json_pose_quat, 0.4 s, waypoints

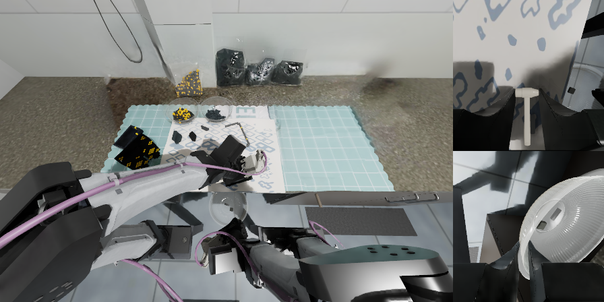R 56 -30 -68, 37 31 -88, 83 32 46, 9. L 218 -42 25, 11 -57 -81, -98 -19 0, 31. Camera 67 -2 561, 45 1 -89, 1 -100 -1
{"right": {"position": [0.056, -0.030, -0.068], "rotation": [0.071, 0.532, 0.809, 0.239], "gripper": 0.009}, "left": {"position": [0.218, -0.042, 0.025], "rotation": [0.195, 0.735, -0.605, 0.235], "gripper": 0.031}}

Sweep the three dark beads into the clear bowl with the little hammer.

{"right": {"gripper": 0.000}, "left": {"position": [0.167, -0.051, 0.026], "rotation": [0.209, 0.706, -0.637, 0.227], "gripper": 0.027}}
